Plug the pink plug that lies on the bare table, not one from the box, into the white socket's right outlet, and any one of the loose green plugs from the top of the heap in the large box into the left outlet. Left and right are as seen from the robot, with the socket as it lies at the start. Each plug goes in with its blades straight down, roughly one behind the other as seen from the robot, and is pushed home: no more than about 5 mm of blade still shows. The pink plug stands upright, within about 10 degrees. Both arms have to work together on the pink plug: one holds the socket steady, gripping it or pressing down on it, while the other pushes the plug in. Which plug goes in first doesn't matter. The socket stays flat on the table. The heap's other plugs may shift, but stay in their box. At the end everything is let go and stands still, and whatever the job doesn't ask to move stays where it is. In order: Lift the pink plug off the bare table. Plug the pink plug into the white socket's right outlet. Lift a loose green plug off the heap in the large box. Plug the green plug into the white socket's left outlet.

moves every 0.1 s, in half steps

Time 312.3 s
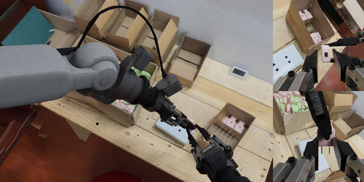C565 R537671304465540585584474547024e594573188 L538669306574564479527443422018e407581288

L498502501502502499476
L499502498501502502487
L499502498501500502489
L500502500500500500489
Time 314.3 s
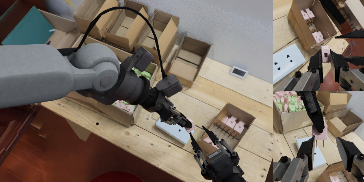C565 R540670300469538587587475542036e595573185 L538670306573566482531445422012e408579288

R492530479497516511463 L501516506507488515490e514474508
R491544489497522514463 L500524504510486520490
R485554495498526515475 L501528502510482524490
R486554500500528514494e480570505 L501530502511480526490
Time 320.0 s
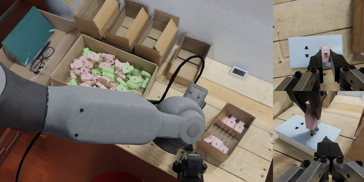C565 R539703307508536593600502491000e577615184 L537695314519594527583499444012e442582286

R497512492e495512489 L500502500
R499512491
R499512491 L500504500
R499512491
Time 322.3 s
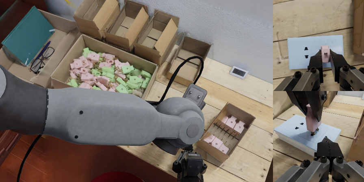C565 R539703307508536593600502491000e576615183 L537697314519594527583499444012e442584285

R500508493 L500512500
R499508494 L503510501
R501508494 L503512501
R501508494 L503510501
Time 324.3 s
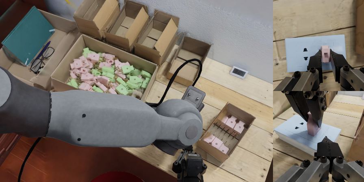C565 R539703307508536593600502491000e576616182 L537700314519594526583499444017e442586284

R501508494 L502502499500500500510
R501508494 L504496502
R501508494 L502496503
R501508494 L502496503
R501508494 L502496503
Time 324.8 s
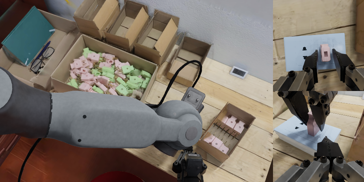C565 R539703307508536593600502491000e577616182 L537700314519594526583499444023e442585285

R501500494 L501478502
R501492494500500500500 L500460500
R499478487 L503438498
R497464483 L504428495
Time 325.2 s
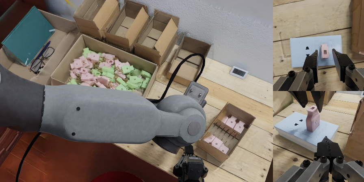C565 R540703305508538592600502490000e578615181 L537693314519594527583499444023e441582286

R494466494 L504450495
R491456501503498505500 L498458497498510501511e484482508
R491448494500496507500 L486456497497518507511
R490442504497494511524 L476458510499526506508
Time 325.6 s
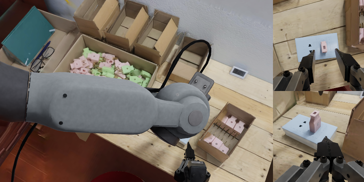C565 R539697300505541591600505492002e583610177 L536682313520595523577500436033e437576288

R486438516495492515524e523474481 L468472513499534506500
R488436526493492516519e521474485 L452490513496536509500
R490438530494492518506 L452492513496536509500e486428508
R488436533494492518500 L451492516496536509500e514386503
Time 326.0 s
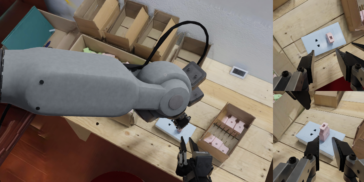C565 R536690302494549587599516497023e587605174 L529679314521597514557499418034e433565290

R491438531494492518500 L443490526500538512500
R491438531494492518500 L442492531501538513500
R493444530493492516500 L442496529500536512500e528428488
R491446531493492516500 L447498533500536512500
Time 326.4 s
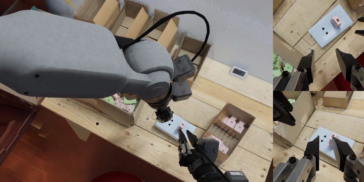C565 R533682305482555581596529502023e590599175 L519678317517598507532501405034e438548288

R494448532493492516500 L448502534498536513500
R497450533493492516500 L453504531497536511500
R499452533493492516500 L456504532498534508500e532476487
R499454533493492516500 L457504534498534508500e535480488
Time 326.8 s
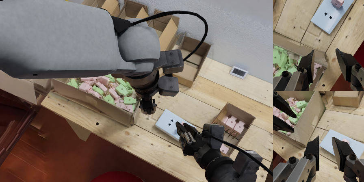C565 R530676308469559574591542505023e591596177 L511679322512599500504500400034e442544287

R497456533493492516500 L451502538500538512500
R495456534493492516500e495498519 L455504537497536511500
R495458534493492516500e493500523 L459506537497536511500
R495462534492494517500 L462512540499536510500
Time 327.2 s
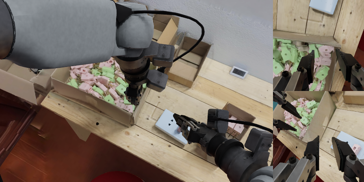C565 R528671312456561566584553507023e590594181 L502679328505600496476497403034e446545286

R497468533492494517500 L463516542496536509500e503542505
R497468533493494516500 L464518544496536509500e500554507
R500472531492494514500 L471518541497530507500
R501478525498496508500 L482512528500518504500
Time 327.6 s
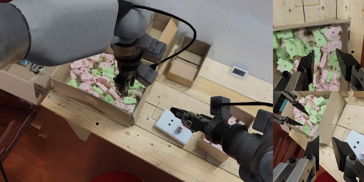C565 R526667315446560559577563506023e589593188 L496682336497600493454493412034e448554286

R504480526499498506500e497476530 L484510524500516504500
R498482520497496507500e497472533 L484510519498520504500e499538503
R500482519499496506500 L481512523499516506500e497540502
R502484518499498506500 L491510515497512502500
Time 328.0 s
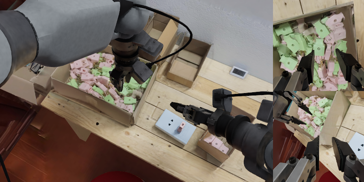C565 R525666317441559555574567506023e588589192 L492684340493600493443490419034e448559286

R501488513 L496506509498506501500
R500484514501498502500e499474522 L495504508501506502500
R497484514500498504500e497468525 L492504510499510503500
R501486516499498503500 L490506511498510504500e497526499
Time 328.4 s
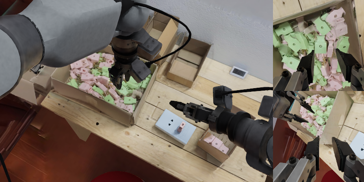C565 R525665318439559553571570505023e587586196 L491685342491599493438489423034e450562286

R500488514499498503500 L489508512499510503500e496528500
R498486515 L497508507499506498500
R498486513e498482515 L494504506
R499488510e498482513 L497502502
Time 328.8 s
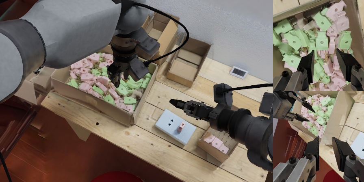C565 R525665318438558552570571505023e587585198 L490686343491599493435489425034e449565286

R500490507
R496488509
R496488509
R497492507
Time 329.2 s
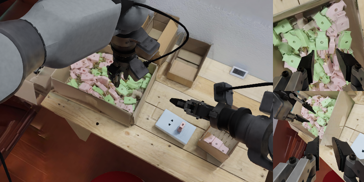C565 R525664319438558552570571505023e587584198 L490686343491599493435488425034e449566286

R498494504
R499496503
hold
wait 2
L498514501503500505500
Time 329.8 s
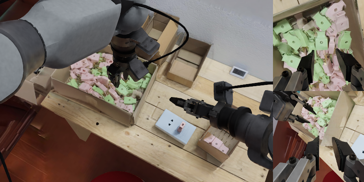C565 R525664319438558553571571506023e587584199 L490686343490599493435488425034e450566286

L498528501506500510500
L501536497505502508500
L502532499504502507500
L499524506504500507500
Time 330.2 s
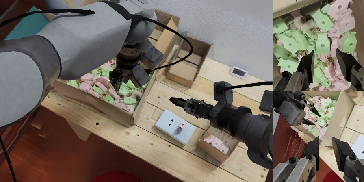C565 R525664319438558553571571506023e587584199 L490692343484599497435487425034e453572284

L499514503
L498512501e493516500
L498512504e489516502
L505516497
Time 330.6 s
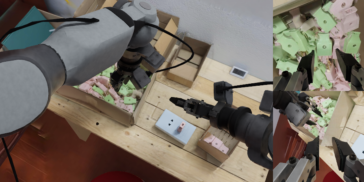C565 R525664319438558553571571506023e587584199 L489695344483598497435487425034e454576283

L502512499
L502508499
L502510499
L502508499
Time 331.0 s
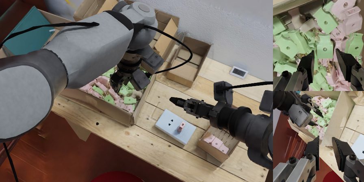C565 R525664319438558553571571506023e587584199 L489697343483598497436487425034e454578282

hold
L503500501502500499465
L503498501502500499465
L500498500500500500476
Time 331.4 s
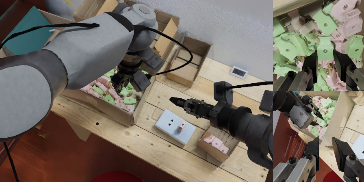C565 R525664319438558553571571506023e587584199 L489697343483599497435487425024e454578282

L499498503500500500476
L500500500500500500476
hold
hold
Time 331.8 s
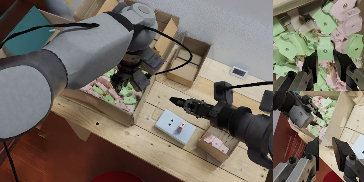C565 R525664319438558553571571506023e587584199 L489697343483599497435487425024e454578282

hold
hold
R497502499 L503482501
R496504500500498500500 L503464501
R494508499 L508448497500496493490
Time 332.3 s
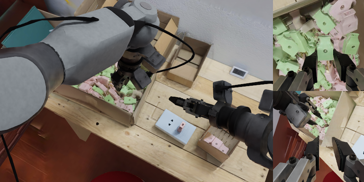C565 R524663320437558552570571507023e586583199 L490693343484599498436488424024e452573284

R496510498e495484515 L512442493502492487490
R495512496500498500500e494480518 L518442479499488479490
R496512498501496497500 L524444471498484473490e406436528
R497512499 L525448468498482471490e392448523
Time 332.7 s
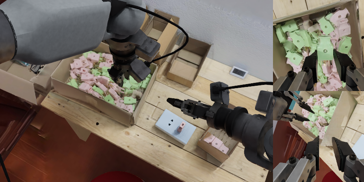C565 R523665320437558552571570508023e585581202 L493681341499600498444498417024e437559289

R496512498499498498500 L536450463499482465490
R493512497e494490513 L535456462499482465490
R493512497500496500500e493486516 L530464460499482468490
R496512498 L529476463499482468490
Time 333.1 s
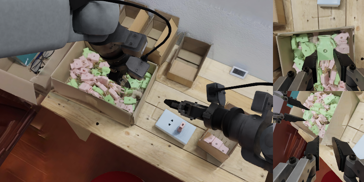C565 R522667319436558551571570510023e584580204 L500673336523597502457512410024e418553291

R500512500 L531484462498482466490
R497510499501498497500 L526492463498480466490
R493512497 L526498463499480468490
R493512497 L525508461499480468490
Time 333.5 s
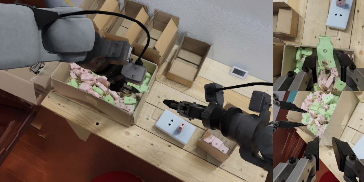C565 R521668320436558550571569511023e584580205 L506671332546589508476521405024e402557289

R495512496499498498500e492488514 L526516463497482469490
R498510497e493484516 L513516471497490483490
R499506498 L511516476499492487490e474536493
R500506500 L518512487501490483490e473538491
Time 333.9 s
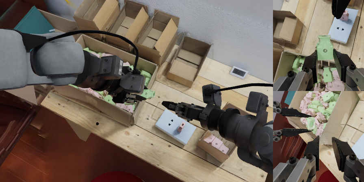C565 R520670319436559550572569512023e583578207 L509673328557581513488525404024e395563287

R497506499 L509522480498490485490
R497506499500498500500 L508518483497492488490
R499504498 L505508490497496492490
R501506497e496488509 L504508491499496494490
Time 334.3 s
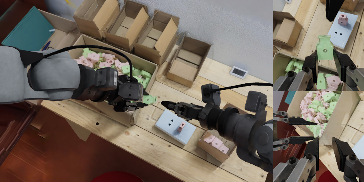C565 R520670320436559549572568513023e582579208 L511676325562577515493524403024e392568286

R500506496e496486509 L507508493499494491490
R501506497 L507512489498494489490
R497502499 L505514490498494489490
R496502500 L504510491500496493490
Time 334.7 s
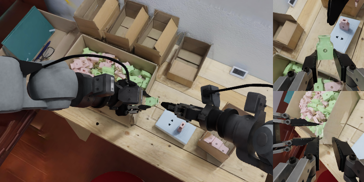C565 R520671319436559549572568512023e582577209 L512677324567572518499525403024e391571285

L500504493
hold
hold
hold
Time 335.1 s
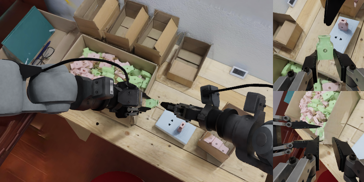C565 R520671319436559549572568512023e582577209 L512678324567572518500525403024e390572285

hold
hold
hold
R487504501501498502500
R476510503502496503500
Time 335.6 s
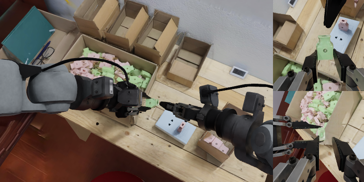C565 R518672320435558549571569513023e581578210 L512677324567572518500525403024e390572285

R472518504
R478520507499498503500
R484514508
R492510505
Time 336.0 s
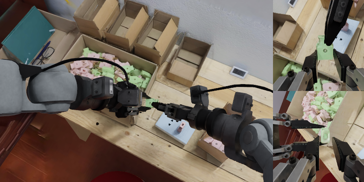C565 R514675321433557548570570514023e578581212 L512677324567572518500525403024e390572285

R493506504
R490508506
R489508509
R491510508
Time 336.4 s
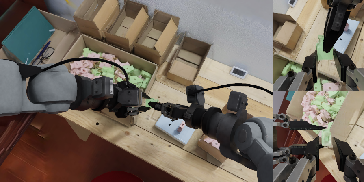C565 R512676322433557548570570515023e576582214 L512678324567572518500525403024e390572285

R496506505
R497504502
R497502502e494494509
R497502502500500500476e494494509
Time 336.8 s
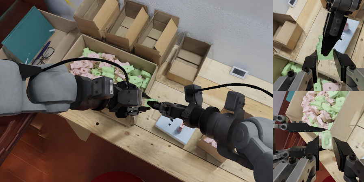C565 R510677322433556548569571514018e575582215 L512678324567572518500525403024e390572285

R500502500501498497476
R503500501502500499486
R501498502500500500489
R501500502500500500489
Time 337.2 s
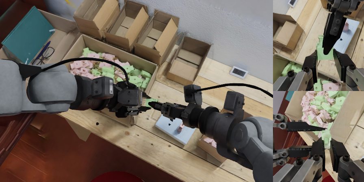C565 R511677322433557548570570515011e575582215 L513677324568571518500525403024e390572285

R503500501500500500489
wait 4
L500502500500500500514
L500502500500500500513
L500502500498500501511
hold
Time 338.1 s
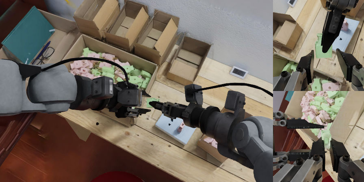C565 R511677323433557548570570515011e575582215 L512678324567572518500525403036e390572285

hold
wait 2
L485482495
L469464491
R503500498497504495490 L459452488501498497500
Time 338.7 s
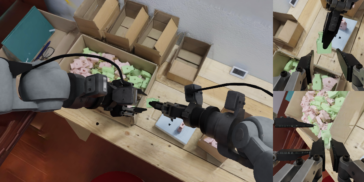C565 R511678323434558548571569514011e575581215 L508673323567572518501524403036e386569283

R507500496494508490490 L458450481501496497500
R508492495491514485490 L468464475500490493463
R511492495488518481490 L483476473500486488463
R509490492486520478490 L499502465497480483475
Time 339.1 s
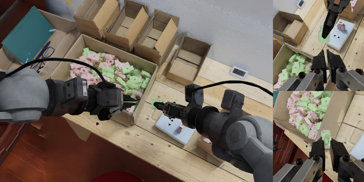C565 R515678322449570550580560499011e578576213 L503667320570567525511525404002e376568279

R511492491484522477490 L512518467496474479495
R510494489484522477490 L518534465495472480500
R514500492484522475490 L521540470495472480500e510564494
R509506492484520475490 L529542475495474477500e520574495
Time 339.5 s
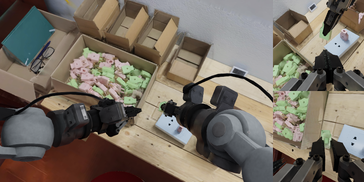C565 R520679320472583547588542477011e578570215 L507672316573556539535519408000e378578278

R507508493485520476490 L528548480495472477500
R513516494484522475490 L528556492495470480500
R515520493484522475490e469524526 L531560497495470480500
R514524496485522476490e467540523 L535564507497472480500
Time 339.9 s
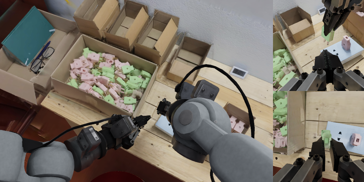C565 R523682319497592540589521459011e572570221 L514681315571545554556510418000e386593277

R514528496486522481490 L530566510497476483500
R507522496490514487490 L519550512497482488500
R507518500494510490490e479538508 L512540511497486492500e528550480
R513522499494510490490e482548504 L512534511499488494500e525546480
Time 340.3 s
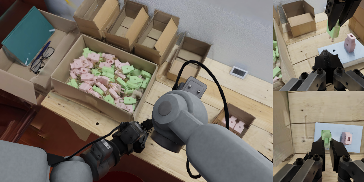C565 R526687318510594533585509449011e566576224 L518690317568540561566503425000e395605274

R501524497493510493490 L511532510500490493500
R503518498496508493490 L508526509501490494500
R506510501497506495490e488526500 L503520508501492497500
R506512499e492532495 L504514502
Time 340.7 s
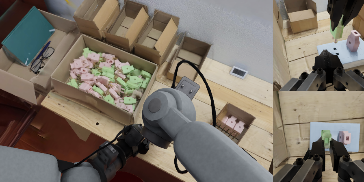C565 R527690318516594529583503445011e563582226 L520695318566538565570501429000e399611272

R497514499497502499490 L502514503
R501514497 L502516503499498498500
R503512501499502498490 L504516502
R504514500498504497490 L502516503499496498500
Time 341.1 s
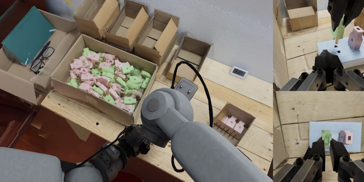C565 R527692318517594528582502443011e562585226 L521698319565537566571500430000e401613271

R502512499e490522499 L501510502
R502506499e497520495 L500506500
R501504497
R504502500
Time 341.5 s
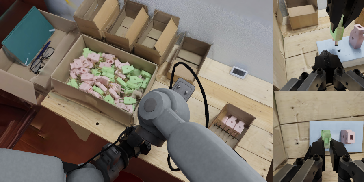C565 R526693318518594527582501443011e560587225 L521699319565537566572499430000e402614271

R504502500
R504502500
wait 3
R503502498 L500506500
R503506498498502501490 L500512500
R502506496 L501512497
